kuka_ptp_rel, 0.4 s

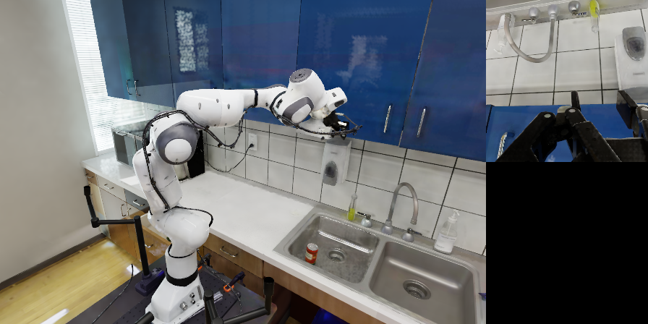R joints -3 -16 -30 -109 7 140 -28, 540 -352 786, 69 -21 -69, 24 97 -5, 43. Camera -500 -636 1080, 75 54 -37, 58 -81 0

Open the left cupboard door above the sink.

PTP_REL {A1 -2.35, A2 12.49, A3 -8.88, A4 18.65, A5 16.66, A6 -6.01, A7 -6.44}
GRIP(44.1)
